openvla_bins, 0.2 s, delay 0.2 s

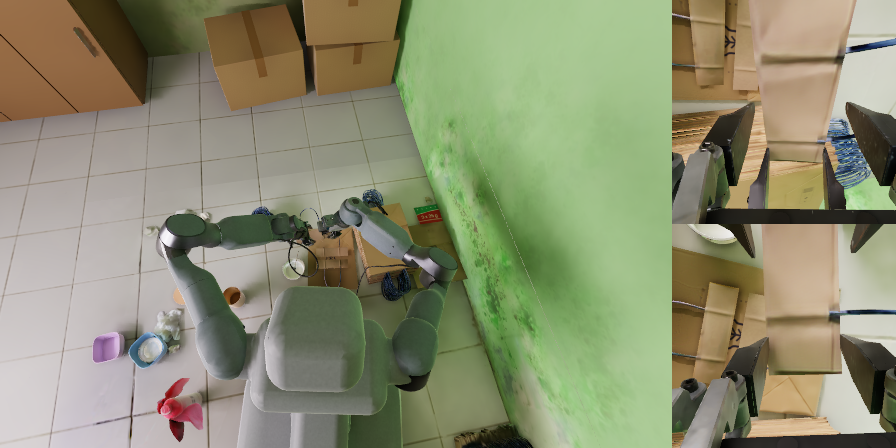R -41 35 1429, -34 27 90, -27 -95 18, 47. L -101 48 1419, 30 12 95, -27 -94 21, 60. Camera 1550, 2 -40 -92

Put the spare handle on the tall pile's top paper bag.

149 126 129 127 129 128 93 109 122 122 128 127 127 154
